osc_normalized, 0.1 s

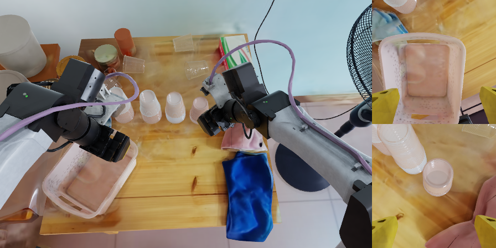R 400 -60 125, 41 37 -83, 67 -74 0, 77. L 280 209 201, 18 -8 -98, -41 -91 0, 84. Camera 45 10 795, 43 1 -90, 3 -100 0

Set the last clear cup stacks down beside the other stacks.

[0.001, -0.003, -0.003, 0.000, 0.000, 0.000, -0.65, 0.000, 0.000, 0.000, 0.000, 0.000, 0.000, -0.80]
